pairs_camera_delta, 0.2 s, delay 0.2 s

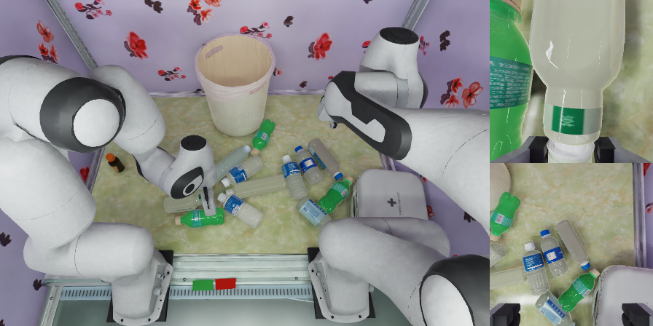R 293 -108 762, 2 47 88, 100 0 -2, 78. L -127 119 966, 4 62 78, -22 -76 62, 33. Camera 938, -2 -48 -87

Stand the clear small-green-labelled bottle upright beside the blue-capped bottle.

R: grip=+1 | L: position x=+0 y=-15 z=-24 rotation rx=+0.0 ry=+0.1 rz=+0.0 grip=-6
